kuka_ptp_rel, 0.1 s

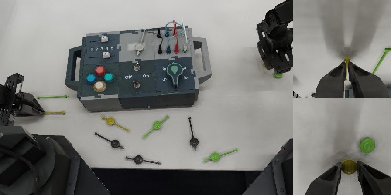R joints 8 23 35 -19 32 105, 329 -271 29, 3 -16 -99, -98 -18 0, 20. L joints 46 22 50 -30 42 -21, 184 381 19, 1 -45 -89, 100 4 -1, 2. Camera -105 6 706, 44 9 -90, 3 -100 -8

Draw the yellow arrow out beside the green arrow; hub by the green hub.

R: PTP_REL {A1 0.08, A2 0.47, A3 0.01, A4 -0.26, A5 -0.44, A6 0.36}
R: GRIP(16.9)
L: PTP_REL {A1 -0.12, A2 0.07, A3 0.01, A4 -0.13, A5 -0.09, A6 0.00}
L: GRIP(0.0)
